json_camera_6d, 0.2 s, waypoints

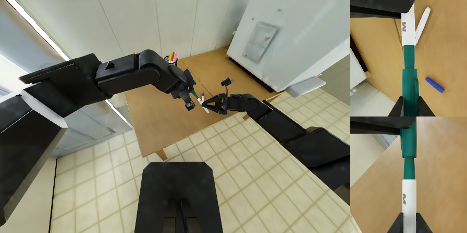R 136 -57 458, -93 0 36, 32 -47 82, 10. L 70 -122 437, 58 -3 82, -73 44 53, 11. Base. Camera 470, 0 -50 -87
{"right": {"position": [0.136, -0.057, 0.458], "rotation": [-0.169, -0.882, -0.440, 0.316, -0.471, 0.823], "gripper": 0.010}, "left": {"position": [0.070, -0.122, 0.437], "rotation": [0.373, 0.898, -0.233, -0.727, 0.439, 0.528], "gripper": 0.011}, "base": [0.000, 0.000, 0.000]}

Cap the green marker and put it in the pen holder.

{"right": {"position": [0.133, -0.061, 0.458], "rotation": [-0.173, -0.880, -0.442, 0.313, -0.474, 0.823], "gripper": 0.000}, "left": {"position": [0.073, -0.118, 0.439], "rotation": [0.373, 0.897, -0.236, -0.726, 0.440, 0.528], "gripper": 0.000}, "base": [0.000, 0.000, 0.000]}
